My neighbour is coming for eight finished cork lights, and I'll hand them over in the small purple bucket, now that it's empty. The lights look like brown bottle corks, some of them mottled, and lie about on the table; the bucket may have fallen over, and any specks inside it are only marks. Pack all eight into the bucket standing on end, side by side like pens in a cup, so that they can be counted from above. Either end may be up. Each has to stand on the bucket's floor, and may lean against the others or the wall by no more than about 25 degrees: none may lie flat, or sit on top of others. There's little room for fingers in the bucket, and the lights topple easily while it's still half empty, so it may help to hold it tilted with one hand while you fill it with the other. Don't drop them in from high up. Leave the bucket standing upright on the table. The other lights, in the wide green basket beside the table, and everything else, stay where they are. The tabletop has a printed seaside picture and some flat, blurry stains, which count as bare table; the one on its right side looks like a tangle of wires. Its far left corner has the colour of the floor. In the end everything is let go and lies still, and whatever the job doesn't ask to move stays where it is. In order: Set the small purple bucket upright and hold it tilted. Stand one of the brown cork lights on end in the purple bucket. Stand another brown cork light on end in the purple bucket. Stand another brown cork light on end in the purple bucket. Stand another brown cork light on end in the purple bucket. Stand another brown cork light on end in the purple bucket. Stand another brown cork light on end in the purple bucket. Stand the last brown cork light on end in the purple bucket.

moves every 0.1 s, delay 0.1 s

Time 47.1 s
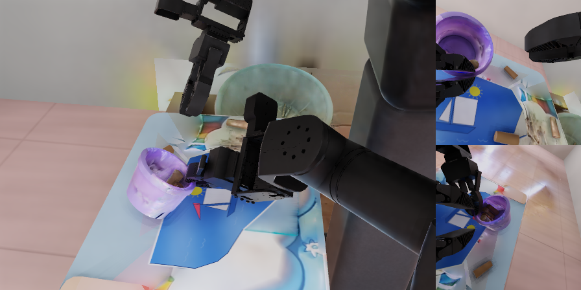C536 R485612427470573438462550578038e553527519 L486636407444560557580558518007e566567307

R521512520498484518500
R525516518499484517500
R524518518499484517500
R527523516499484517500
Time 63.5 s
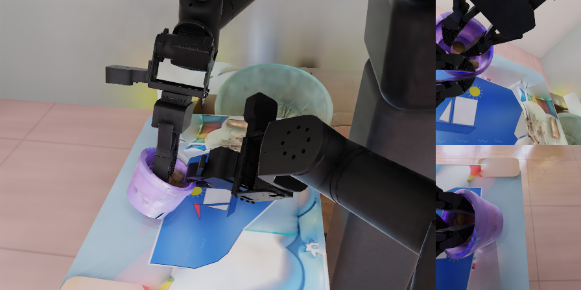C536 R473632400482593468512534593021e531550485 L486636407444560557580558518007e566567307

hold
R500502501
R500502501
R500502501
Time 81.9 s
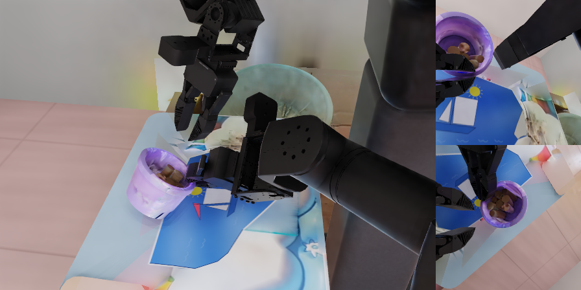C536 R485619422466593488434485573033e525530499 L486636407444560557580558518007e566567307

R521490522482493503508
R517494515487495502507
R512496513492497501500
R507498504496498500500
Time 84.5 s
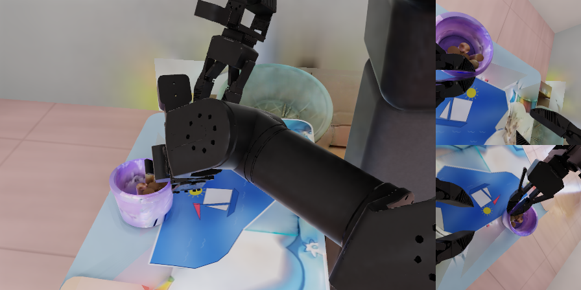C536 R494615431464585462427500568044e548522519 L477632405481573566597506523007e551568310

L495499499501500497493
L496499499
L497500499
hold
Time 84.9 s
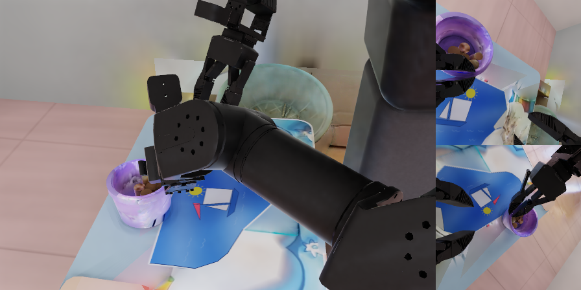C536 R494615431464585462427500568044e548522519 L476631405484573567597501522007e549568311

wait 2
L499500499500499501515
L499500499500500501515
L500498501500500500512
L500497501500500500505
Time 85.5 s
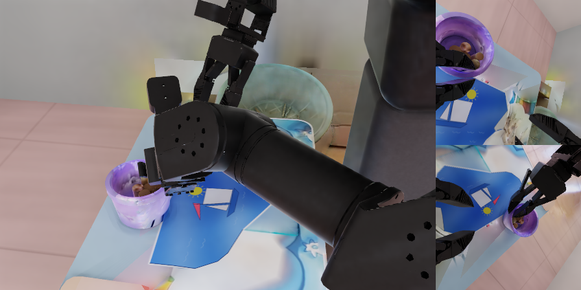C536 R494615431464585462427500568044e548522519 L475632404483573566597501523018e549568311

L501491499
L502485496
L502483491
L503483489
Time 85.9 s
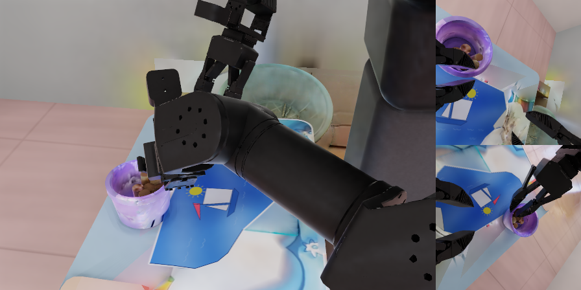C536 R494615431464585462427500568044e548522519 L475628403483573566597501523021e550567309

L505480480
L507477473
L507477468
L509476467
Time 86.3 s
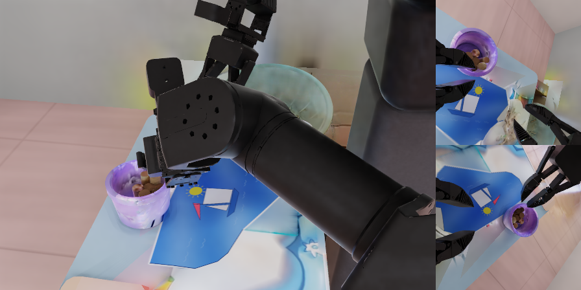C536 R494615431464585462427500568044e548522519 L478619395483573566597501523021e552564302

L507482474
L505488482
L503494492
L501498497
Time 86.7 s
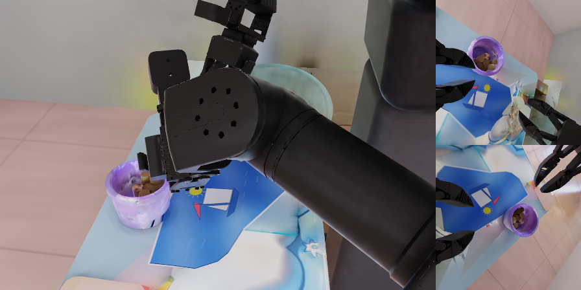C536 R494615431464585462427500568044e548522519 L480613385483573566597501523021e556559294

hold
hold
hold
hold
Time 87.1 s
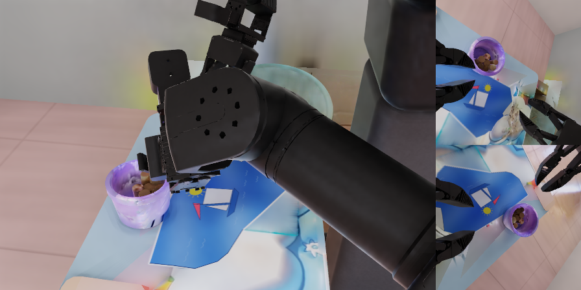C536 R494615431464585462427500568044e548522519 L480613385483573566597501523021e557559294

hold
hold
hold
hold
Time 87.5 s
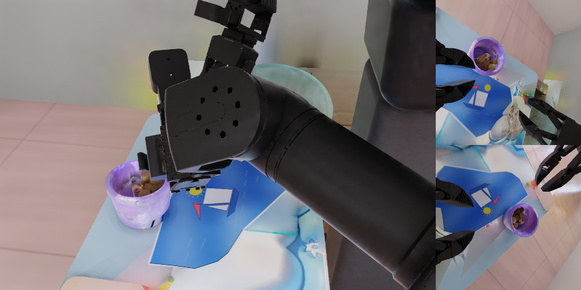C536 R494615431464585462427500568044e548522519 L480613385483573566597501523021e557559294

hold
hold
hold
hold
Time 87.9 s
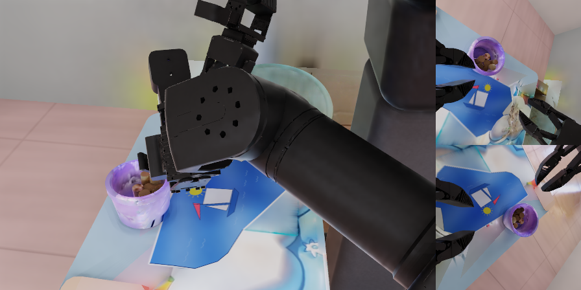C536 R494615431464585462427500568044e548522519 L480613385483573566597501523021e557559294

done
